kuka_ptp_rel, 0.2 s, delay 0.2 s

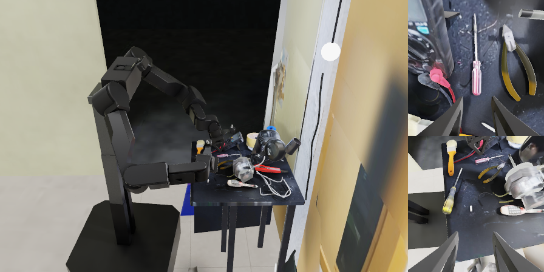R joints -38 45 34 -76 -64 73 55, 424 -223 177, 5 71 -71, 100 -7 0, 43. L joints 48 -14 -76 87 52 83 -73, 455 74 68, 24 7 -97, 27 -96 -1, 35. Camera 551 -1548 1251, -9 82 -56, 99 11 0

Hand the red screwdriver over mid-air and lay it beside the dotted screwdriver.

R: GRIP(43.5)
L: PTP_REL {A1 0.04, A2 0.10, A3 0.00, A4 -0.06, A5 -0.06, A6 0.03, A7 -0.05}
L: GRIP(35.6)
